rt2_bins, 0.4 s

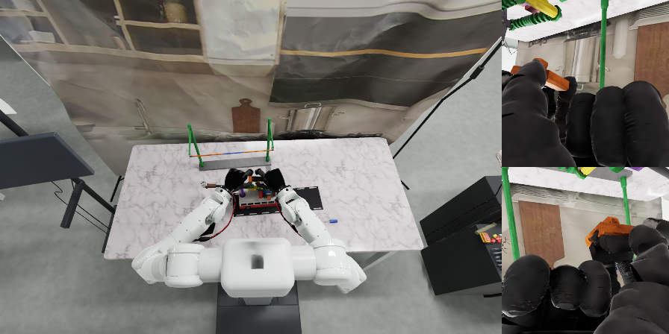R 437 -15 263, 20 81 -55, -95 2 -31, 32, tips -2 -140 200, -9 -169 190, -12 -132 120, 20 -127 119, 24 -145 107. L 444 18 251, 18 -81 -56, 94 -3 34, 24, tips -11 141 208, -6 167 193, -15 134 118, 3 130 110, 11 131 104. Camera -185 2 1382, 52 1 -85, -2 -100 -2

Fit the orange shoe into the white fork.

0 127 128 135 128 129 128 164 128 128 128 128 128 128 128 128 128 128 128 128 128 128 128 128 128 128 128 128 128 255 128 128 128 128 128 128 128 128 128 128 128 128 128 128 128
